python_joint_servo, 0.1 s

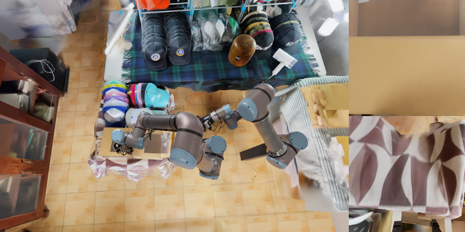R joints 131 -35 122 -213 -33 -48, 170 369 55, -31 85 -42, -94 -34 0, 33. L joints 161 -65 108 -129 -91 -13, 59 808 96, -1 -7 -100, -100 9 0, 87. Camera -180 516 1456, 31 -1 -95, -5 -100 0
right.servo_j([2.281, -0.618, 2.136, -3.726, -0.569, -0.836])
right.gripper.move(0.033)
left.servo_j([2.802, -1.134, 1.885, -2.244, -1.587, -0.230])
left.gripper.move(0.087)

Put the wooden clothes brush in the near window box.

right.servo_j([2.292, -0.610, 2.132, -3.718, -0.564, -0.850])
right.gripper.move(0.000)
left.gripper.move(0.088)
